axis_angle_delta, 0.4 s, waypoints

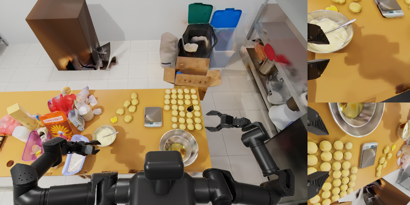R 451 -327 210, 37 64 -67, 92 -16 36, 80. L 321 417 117, 36 -35 -86, -88 18 -44, 34. Camera -104 22 1290, 55 1 -83, -2 -100 -2

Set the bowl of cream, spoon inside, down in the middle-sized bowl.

right position: 0.0 0.0 0.0; rotation: -0.53 0.58 0.62 0.1; gripper: 7.9
left position: 0.3 1.7 -0.9; rotation: 0.32 0.20 0.93 0.8; gripper: 3.5
